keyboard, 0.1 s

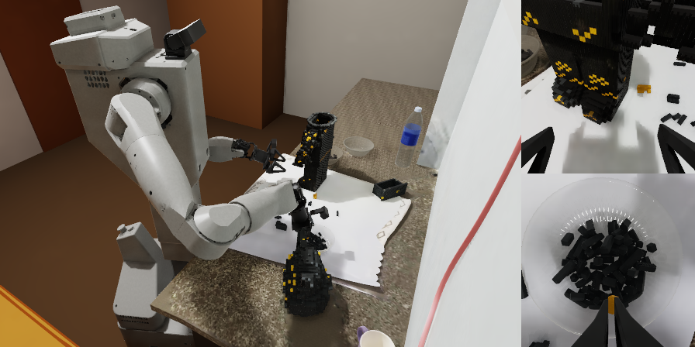R 173 899 903, 33 95 -1, -3 1 -100, 5. L 107 842 1302, 92 38 -6, -7 2 -100, 89. Camera 964, 0 56 83, 100 0 0

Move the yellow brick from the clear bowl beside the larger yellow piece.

R> d6 r1 w15 i1 q3 l1 x5
